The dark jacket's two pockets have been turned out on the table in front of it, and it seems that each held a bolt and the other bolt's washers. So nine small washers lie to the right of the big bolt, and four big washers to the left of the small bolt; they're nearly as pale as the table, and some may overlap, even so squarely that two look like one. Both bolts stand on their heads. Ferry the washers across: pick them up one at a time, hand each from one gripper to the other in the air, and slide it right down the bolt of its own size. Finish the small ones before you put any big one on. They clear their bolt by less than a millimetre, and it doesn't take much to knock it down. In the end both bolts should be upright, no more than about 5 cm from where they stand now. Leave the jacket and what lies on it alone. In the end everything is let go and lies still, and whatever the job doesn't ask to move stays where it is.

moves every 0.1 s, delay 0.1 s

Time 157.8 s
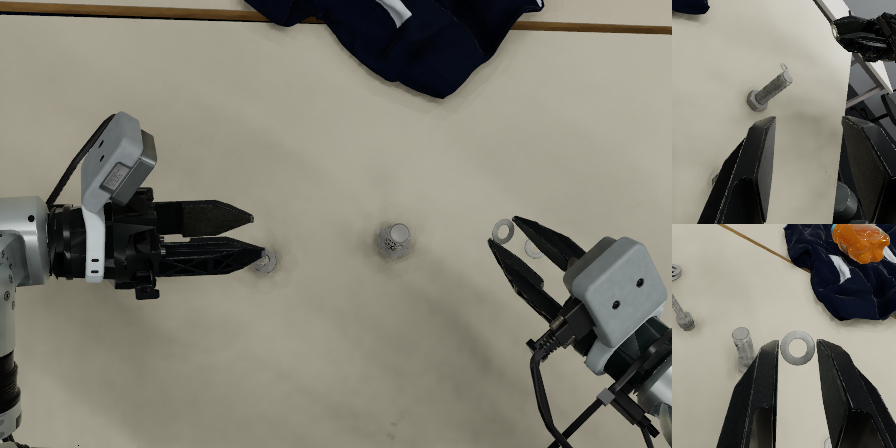C583 R527641267432529568571501570018e578632197 L485642267597523508523426437034e441629222

R478478498520487508490 L512485503490500484500
R477481498520487507490 L512485503490500483500
R476481498520487507490 L512485503490500483500
R475483499520486507490 L512484503491499483500
R474485499520486507490 L512483503491499483500
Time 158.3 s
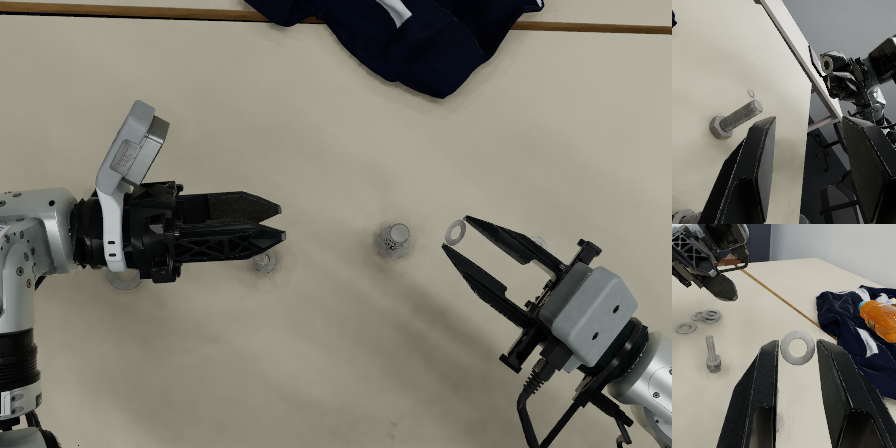C583 R516634266417500556556489582018e572639198 L490638269600500508504414450034e445630224

R474488500520486507490 L513484502491499483500
R473490501519486507490 L513486502491499483500
R477493502519486507490 L513486502491499483500
R481495502519486507490 L513487501491499483500
R487498501519486507490 L514488499491500483500
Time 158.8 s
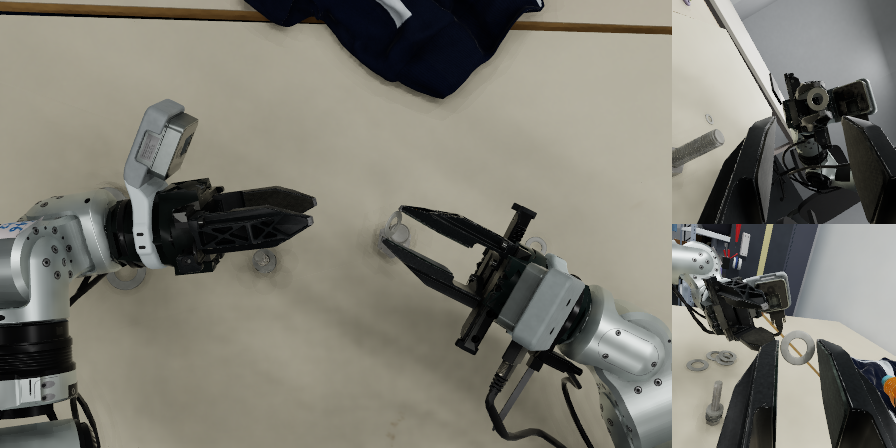C583 R507631267410479538542475587018e563644205 L496635270597481512487409460034e450633225

R490499501519487507490 L513488499491499483500
R495499500514491505490 L508490499494500488500
R497498499511493505490 L508490498496500490500
R499496498510494504490 L508491497497500491500
R498493499509495504490 L508492496497501492500
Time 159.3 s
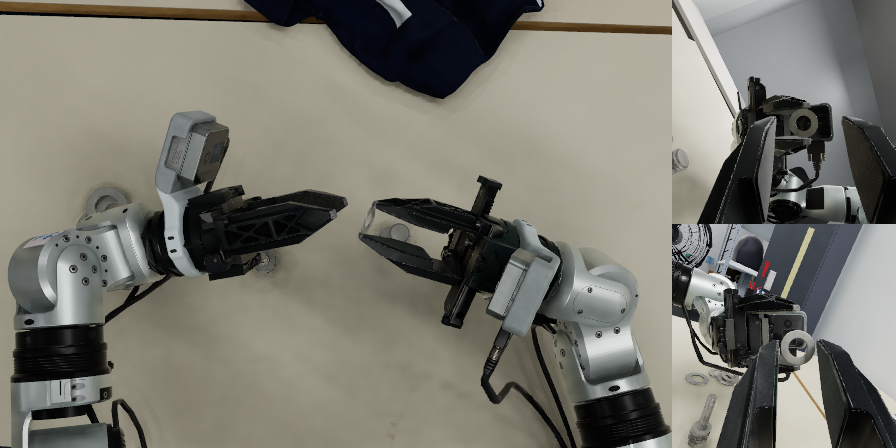C583 R504633267408466519532462587018e555645213 L500633269592466517472409470034e453636224

R500494499506498502490 L505491496500501495500e499502497
R499493499504499502490 L505492496501501497500
R499493499504499501490 L507493495
R498493499503499501490 L508493495
R498492499503499501490 L507492495501502498500
